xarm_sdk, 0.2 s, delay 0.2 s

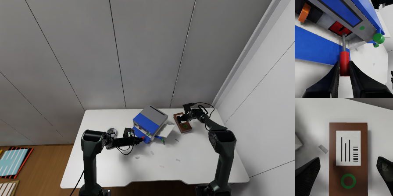R 500 -263 88, 41 11 -91, 27 -96 0, 99. L 341 78 66, 31 -84 -44, -47 -54 70, 16. Camera -84 59 985, 67 -3 -74, -3 -100 2
right.set_servo_cartesian([499.8, -263.4, 88.3, 179.8, -25.1, 15.6])
right.set_gripper_position(846)
left.set_servo_cartesian([340.8, 78.3, 66.1, 122.3, -34.3, 0.8])
left.set_gripper_position(132)

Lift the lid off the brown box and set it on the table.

right.set_servo_cartesian([499.9, -263.5, 88.2, 179.7, -25.1, 15.6])
right.set_gripper_position(850)
left.set_servo_cartesian([282.8, 73.3, 63.3, 148.0, -53.0, -32.0])
left.set_gripper_position(0)
